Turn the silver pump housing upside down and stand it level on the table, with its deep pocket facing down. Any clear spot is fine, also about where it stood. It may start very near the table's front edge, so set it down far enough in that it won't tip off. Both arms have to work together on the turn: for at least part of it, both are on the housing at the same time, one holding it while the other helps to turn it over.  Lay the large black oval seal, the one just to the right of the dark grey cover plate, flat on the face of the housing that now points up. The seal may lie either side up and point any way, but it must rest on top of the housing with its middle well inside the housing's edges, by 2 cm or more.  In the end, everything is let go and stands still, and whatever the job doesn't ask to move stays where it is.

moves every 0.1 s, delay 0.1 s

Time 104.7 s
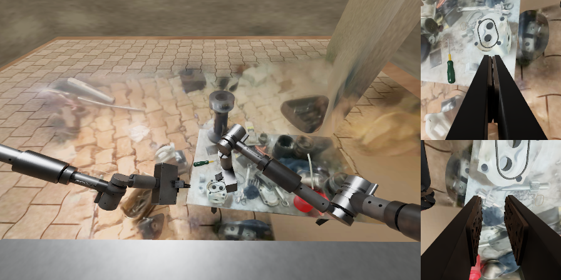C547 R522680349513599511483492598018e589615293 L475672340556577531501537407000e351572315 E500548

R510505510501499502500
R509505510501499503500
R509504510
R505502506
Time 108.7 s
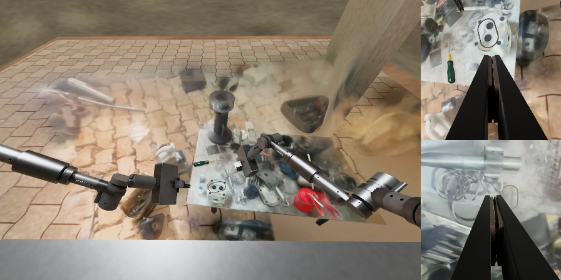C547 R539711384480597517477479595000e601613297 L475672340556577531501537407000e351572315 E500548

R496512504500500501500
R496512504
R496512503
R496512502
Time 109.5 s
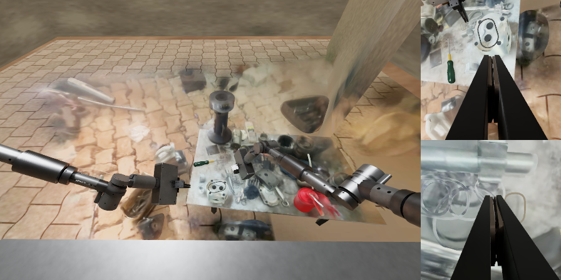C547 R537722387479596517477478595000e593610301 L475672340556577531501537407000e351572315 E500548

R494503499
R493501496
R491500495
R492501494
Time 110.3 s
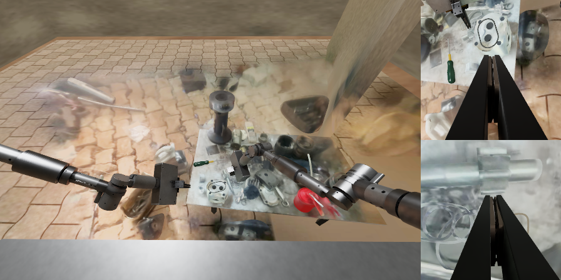C547 R531723384479596517477478595000e590610301 L475672340556577531501537407000e351572315 E500548

R502494499
R505491499
R506488498
R506488498
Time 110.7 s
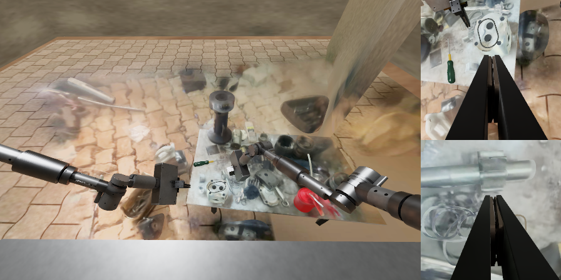C547 R531718383478596517477478595000e593611299 L475672340556577531501537407000e351572315 E500548

R506488498
R504492499
R504492499
R504488498
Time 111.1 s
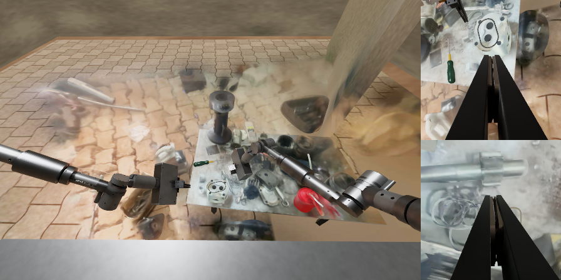C547 R533714382478596517477478595000e597613297 L475672340556577531501537407000e351572315 E500548

R505487498
R504487498
R505487498
R505487498
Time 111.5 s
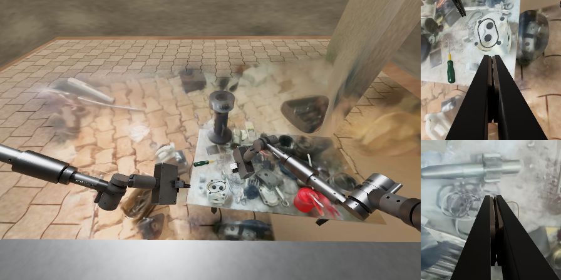C547 R534708381478596517477478595000e601614296 L475672340556577531501537407000e351572315 E500548

R504491498
R503491499e511500500
R504489498e512500500
R505487498
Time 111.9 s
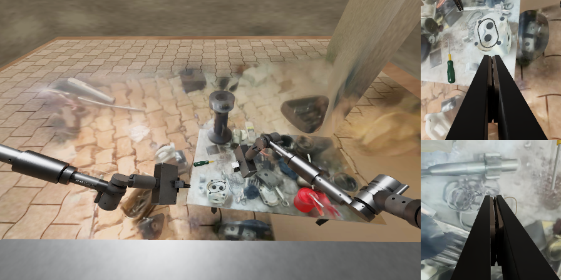C547 R536704381479596517477478595000e604614295 L475672340556577531501537407000e351572315 E500548

R504487498
R504487498
R503491498
R503492498
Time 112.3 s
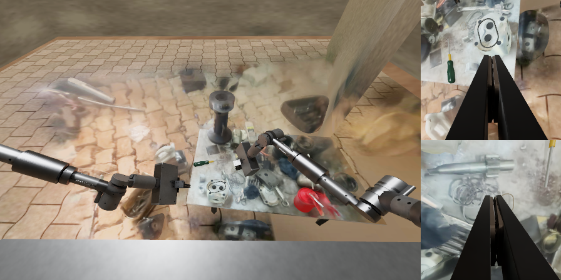C547 R537699379479596517477478595000e608614294 L475672340556577531501537407000e351572315 E500548

R503489498
R502493499
hold
hold
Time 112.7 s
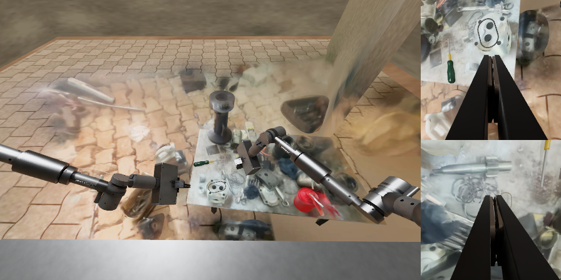C547 R538696379479596517477478595000e609614294 L475672340556577531501537407000e351572315 E500548

hold
R500500500500500500540 L500500500499500500540
R500500500500500500540 L500500500499500500540
R500500500500500500540 L500499500500500500540
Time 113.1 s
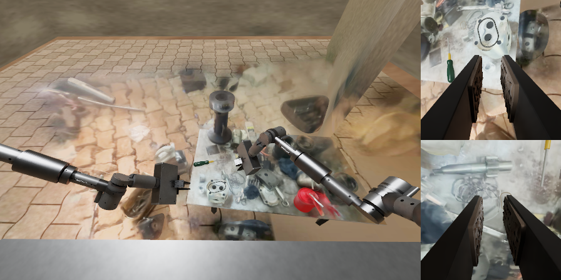C547 R538696379479596517477478595039e609614294 L475672340556577531502537407039e351572315 E500548

R500500500500500500539 L500500500500500500540
R500499501501500500525 L500500500500500500526
R500499500500500500505 L500500500500500500505
hold
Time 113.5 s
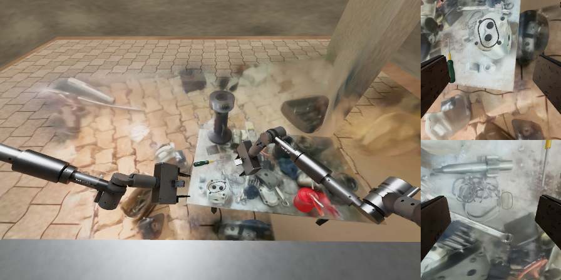C547 R538696379479596517477478595078e609614294 L475672340556577531501537407078e351572315 E500548

hold
hold
hold
hold
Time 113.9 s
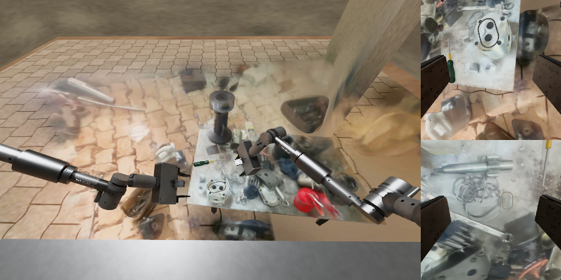C547 R538696379479596517477478595078e609614294 L475672340556577531501537407078e351572315 E500548

hold
hold
hold
hold
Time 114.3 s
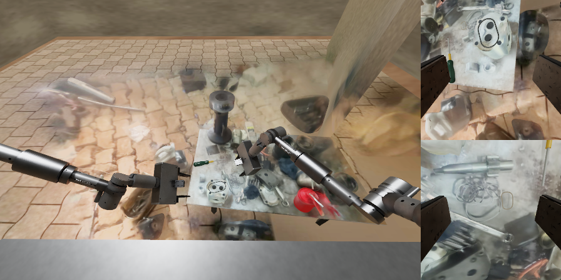C547 R538696379479596517477478595078e609614294 L475672340556577531501537407078e351572315 E500548

hold
hold
hold
hold
